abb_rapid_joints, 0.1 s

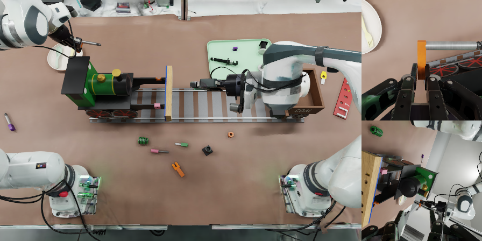R joints 48 -18 5 -147 127 147 108, 297 -25 363, 17 94 -29, -34 34 88, 40. L joints 3 -5 -7 -132 -8 139 17, 548 489 260, 18 -10 -98, -24 -97 5, 12. Camera -92 21 1039, 35 1 -94, 0 -100 -1
T_ROB_R: MoveAbsJ [47.9,-18.1,4.9,-146.6,127.0,146.6,108.3], vmax, fine, tool0;
T_ROB_R: g_MoveTo 40.3;
T_ROB_L: MoveAbsJ [3.0,-5.3,-6.6,-131.8,-8.5,138.7,16.7], vmax, fine, tool0;
T_ROB_L: g_MoveTo 11.5;

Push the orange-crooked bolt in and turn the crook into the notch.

T_ROB_R: MoveAbsJ [49.3,-12.8,5.3,-141.9,130.6,147.0,115.0], vmax, fine, tool0;
T_ROB_R: g_MoveTo 40.2;
T_ROB_L: MoveAbsJ [-0.6,-8.9,-10.3,-130.7,-8.1,134.8,16.0], vmax, fine, tool0;
T_ROB_L: g_MoveTo 0.0;
